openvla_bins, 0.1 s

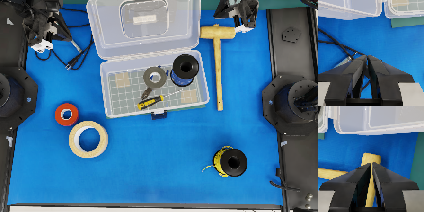R 172 -265 705, -54 12 83, -20 -98 2, 0. L -255 -193 676, 46 25 85, 5 95 -31, 0. Camera 793, 5 -20 -98

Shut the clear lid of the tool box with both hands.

124 120 129 128 125 130 0 130 117 128 126 128 122 0
